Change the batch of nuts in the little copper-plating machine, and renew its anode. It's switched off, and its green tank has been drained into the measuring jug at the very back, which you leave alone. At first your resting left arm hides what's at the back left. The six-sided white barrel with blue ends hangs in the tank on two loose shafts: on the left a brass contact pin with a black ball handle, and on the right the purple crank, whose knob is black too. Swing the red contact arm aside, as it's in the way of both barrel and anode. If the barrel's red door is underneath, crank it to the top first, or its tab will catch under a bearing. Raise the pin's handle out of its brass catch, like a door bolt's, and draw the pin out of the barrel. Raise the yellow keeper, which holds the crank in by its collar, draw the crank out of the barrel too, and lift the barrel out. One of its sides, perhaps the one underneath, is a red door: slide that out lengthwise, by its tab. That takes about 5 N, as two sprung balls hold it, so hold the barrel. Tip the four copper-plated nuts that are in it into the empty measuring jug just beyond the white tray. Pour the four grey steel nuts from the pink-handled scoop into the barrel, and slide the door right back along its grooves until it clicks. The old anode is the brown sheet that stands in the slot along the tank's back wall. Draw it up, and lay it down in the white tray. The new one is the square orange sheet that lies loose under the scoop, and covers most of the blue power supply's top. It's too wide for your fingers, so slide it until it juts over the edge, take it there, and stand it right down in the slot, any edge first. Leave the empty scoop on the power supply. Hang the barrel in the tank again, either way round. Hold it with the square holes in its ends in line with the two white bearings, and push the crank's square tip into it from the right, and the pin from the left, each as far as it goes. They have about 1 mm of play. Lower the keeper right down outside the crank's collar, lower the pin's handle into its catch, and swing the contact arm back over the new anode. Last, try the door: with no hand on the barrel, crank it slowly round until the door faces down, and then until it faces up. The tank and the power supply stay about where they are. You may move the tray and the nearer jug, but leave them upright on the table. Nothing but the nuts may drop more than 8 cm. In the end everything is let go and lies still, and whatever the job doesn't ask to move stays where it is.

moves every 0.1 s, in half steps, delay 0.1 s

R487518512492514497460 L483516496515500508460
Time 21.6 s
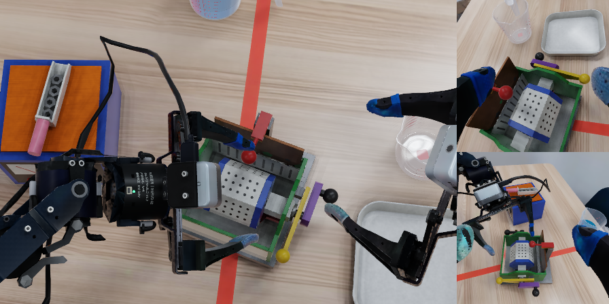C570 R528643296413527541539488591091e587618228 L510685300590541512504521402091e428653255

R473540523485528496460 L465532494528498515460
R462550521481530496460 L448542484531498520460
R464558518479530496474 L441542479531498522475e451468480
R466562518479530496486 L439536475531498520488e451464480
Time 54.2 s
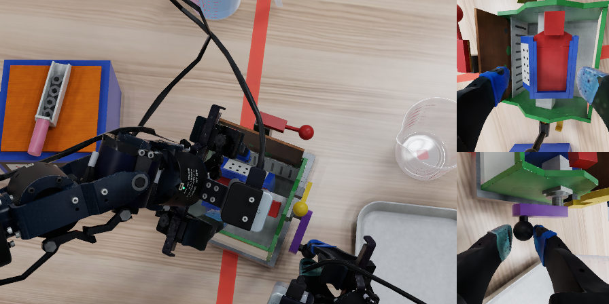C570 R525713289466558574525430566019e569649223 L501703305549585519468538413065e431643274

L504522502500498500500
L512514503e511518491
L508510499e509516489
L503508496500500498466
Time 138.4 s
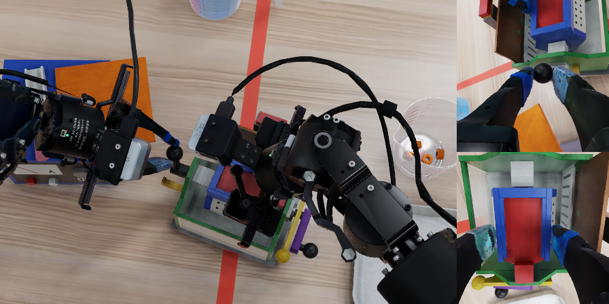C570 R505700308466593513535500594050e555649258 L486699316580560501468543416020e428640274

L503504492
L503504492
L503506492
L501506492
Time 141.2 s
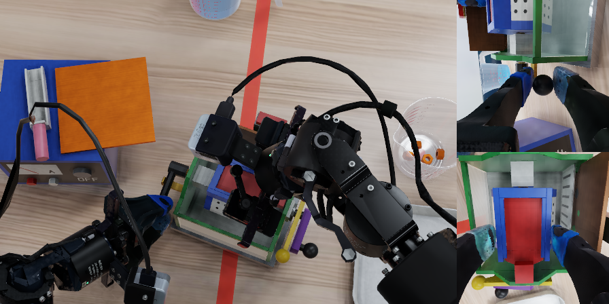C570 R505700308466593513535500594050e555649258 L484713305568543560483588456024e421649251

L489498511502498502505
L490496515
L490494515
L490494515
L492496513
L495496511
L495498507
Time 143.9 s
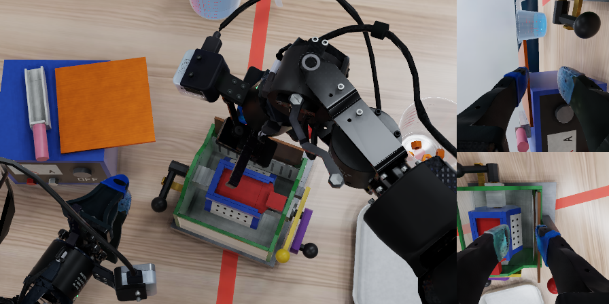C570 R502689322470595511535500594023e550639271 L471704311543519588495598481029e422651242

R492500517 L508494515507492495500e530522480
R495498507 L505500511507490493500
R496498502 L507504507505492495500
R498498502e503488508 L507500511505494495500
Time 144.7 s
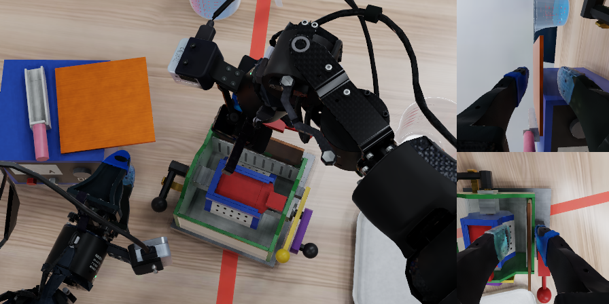C570 R501689324469595511534500594023e547637274 L471701320532506595501600493029e430657240

L507506493
L505502495
L505500495
L505500495
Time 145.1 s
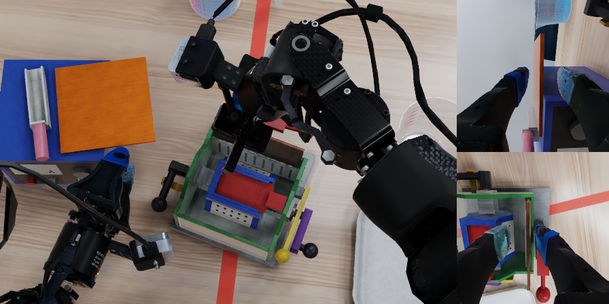C570 R501689324469595511534500594023e547636274 L471702319532507594501600493029e432658240

L505502495
L505502495
L504500498
hold
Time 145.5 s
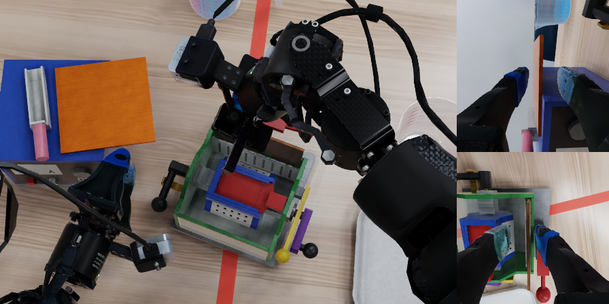C570 R501689324469595511534500594023e547636274 L472702319532507594501600492029e432658239

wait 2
R498514500
R496526500
R496530498
R493522493
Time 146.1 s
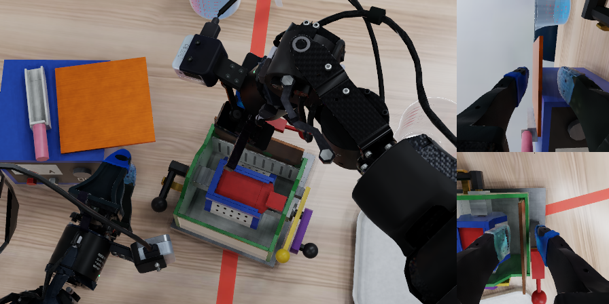C570 R501691326469594513536499593023e546637274 L472702319532507594501600492029e432658239

R493520493496498502500
R493520495
R495520495
R493520493
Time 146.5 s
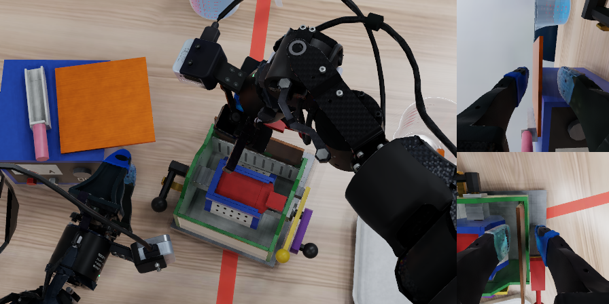C570 R501694326469594512536500593023e544637275 L472702319532507594501600492029e432658239

R493520495
R493518495
R493512493498498500477
R493506493500498500477
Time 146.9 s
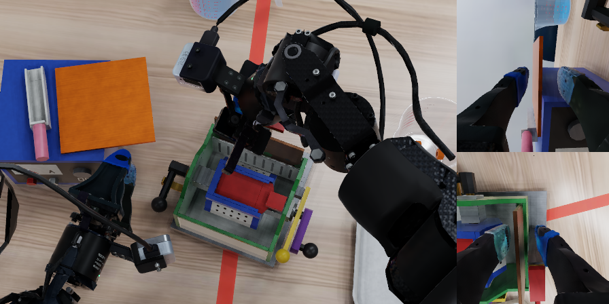C570 R501697326468594512536500593010e543637275 L472702319532507594501600492029e432658239

R495504493500498500491
R500506496
R500506496
R500506496
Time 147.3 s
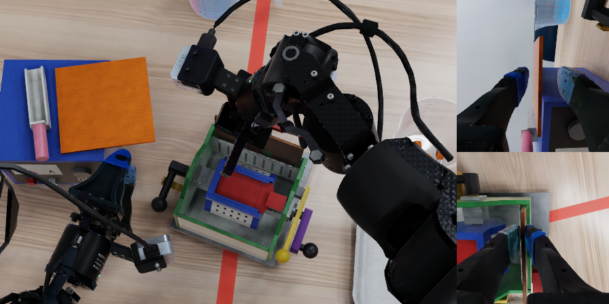C570 R500697325468594511535501594004e543638275 L472702319532507594501600492029e432658239

R500506496
R500504496
R498504496
R500504496
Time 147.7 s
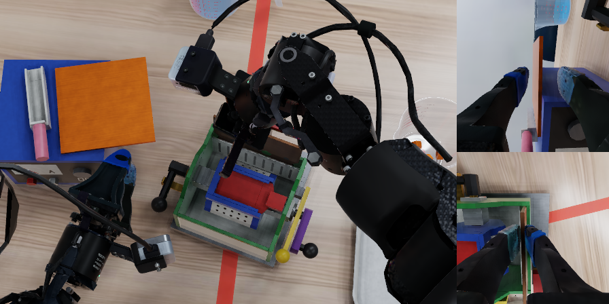C570 R500697325468594512534500594004e543638274 L472702319532507594501600492029e432658239

R500502496
R500502496
R500504496
R500502496
hold
R500502496
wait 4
R500476500
R500448502500502500497
R501430506
R497424504
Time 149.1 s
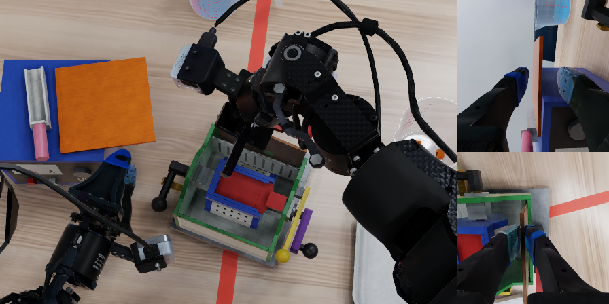C570 R502692324471595511536500593004e546637274 L472702319532507594501600492029e432658239

R492416501
R488408499504498503497
R511410476510492501497
R537416453516486496497
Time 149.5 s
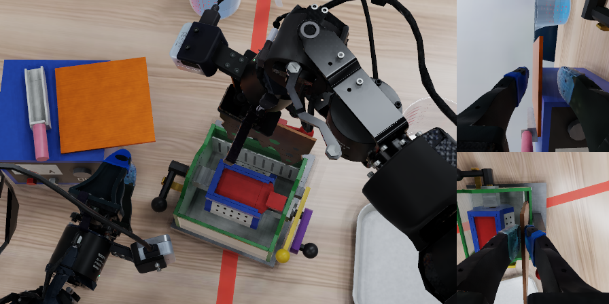C570 R501678321470595511534500594004e553633273 L472702319532507594501600492029e432658239

R563438458521486487497e587466469
R566456466521488489497e579462466
R565460468521486489497
R540470485515492494497
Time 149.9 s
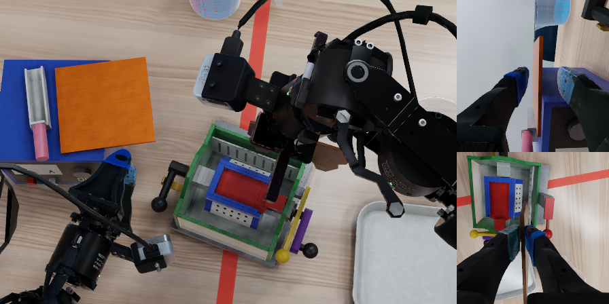C570 R513669311475595520525486596004e566630267 L472702319532507594501600492029e432658239

R540486485520490496497
R552494478528486497497
R549500474520490496497
R548516478522492497497
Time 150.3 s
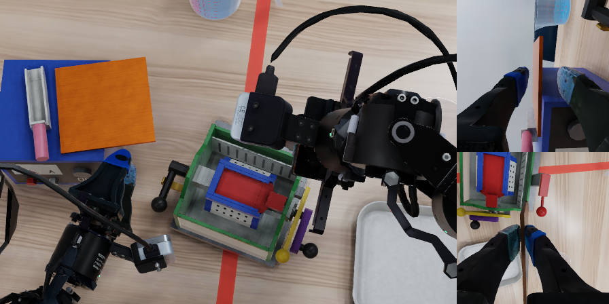C570 R522670307477592531518472594004e576628257 L472702319532507594501600492029e432658239

R544528483532490500497
R540528479520494498497
R536534478518496498497
R532542480528494499497
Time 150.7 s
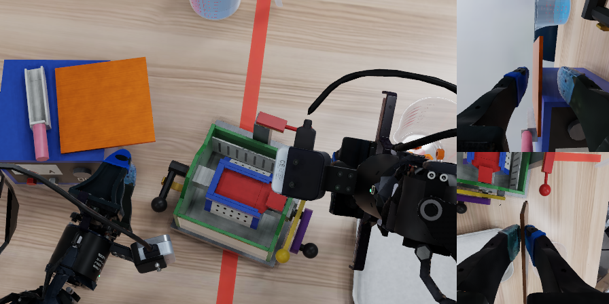C570 R528675304474584548512453588004e582627245 L472702319532507594501600492029e432658239

R533542474518496498497
R531544470518496498497
R534544478528498499497e506502451
R531544474518498498497e501508460
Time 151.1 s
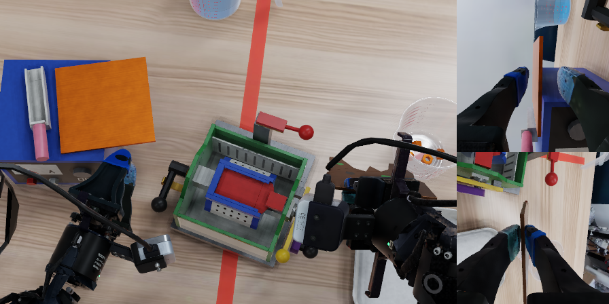C570 R533685298472574561508438578004e584626236 L472702319532507594501600492029e432658239

R533544472520502496497
R533540476532500496497
R527538473520500496497
R526540469516500496497
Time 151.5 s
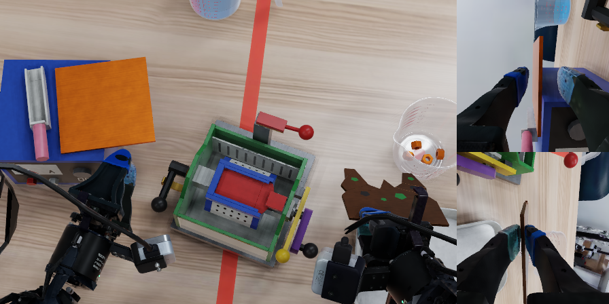C570 R540695291474565571506427569004e584628230 L472702319533507594501600492029e432658239

R523530477526498497497
R523534473522500495497e486528471
R510522483510500499497e489522475
R511512493510502501497
